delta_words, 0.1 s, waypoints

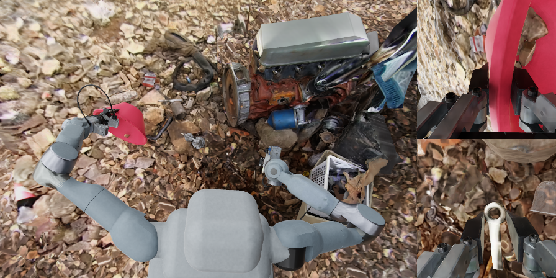R 311 1324 394, 7 91 41, 99 0 -17, 24. L -458 1254 634, 29 70 66, -27 72 -65, 17. Camera 1577, 1 93 36, 100 -1 0

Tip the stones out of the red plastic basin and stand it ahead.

R right 0 tipaway 0 close 24 L left 33 up 21 near 25 tipaway 14 ccw 1 tipright 6 close 17
